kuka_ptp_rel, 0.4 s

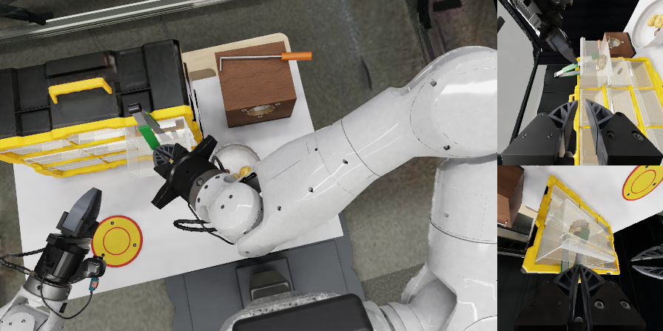R joints 29 -82 -28 -127 -43 16 54, 354 156 320, 64 51 -57, -63 78 0, 0. L joints 158 -50 -129 -121 52 -37 27, 306 291 291, 82 -58 0, 0 0 -100, 22. Camera 155 31 1025, 19 -4 -98, -21 -98 0

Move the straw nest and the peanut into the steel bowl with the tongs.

R: PTP_REL {A1 2.44, A2 2.26, A3 3.08, A4 -0.54, A5 3.06, A6 -3.37, A7 -0.12}
L: GRIP(21.0)
